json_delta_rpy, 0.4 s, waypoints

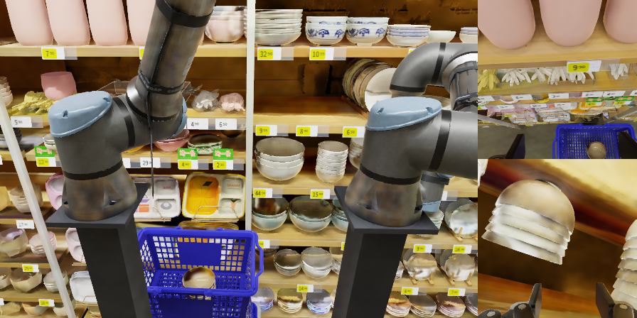R 570 -529 -117, 92 29 -28, -37 88 -30, 54. L 371 363 440, 49 2 -87, -2 -100 -3, 87. Camera -575 -18 399, 90 3 -44, 3 -100 0

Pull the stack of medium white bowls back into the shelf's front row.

{"right": {"position": {"x": 30.3, "y": 9.1, "z": -1.8}, "rotation": {"roll": 0.3, "pitch": -0.6, "yaw": 0.5}, "grip": 0.63}}
